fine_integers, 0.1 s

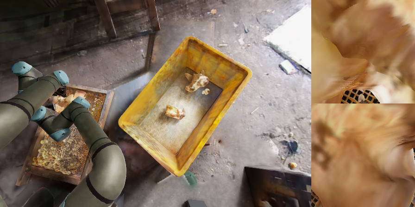R 439 601 69, 0 22 -98, 45 -87 -19, 60. L 617 655 72, -11 -3 -99, -35 93 1, 5. Camera 353 -44 967, 25 8 -96, 7 -100 -6
43855,60069,6926,-28491,-6823,-748,6007,61671,65472,7162,5473,-29814,86,461

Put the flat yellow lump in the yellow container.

44048,60193,8300,-28466,-6799,-835,5962,61488,65462,8139,5464,-29775,101,433
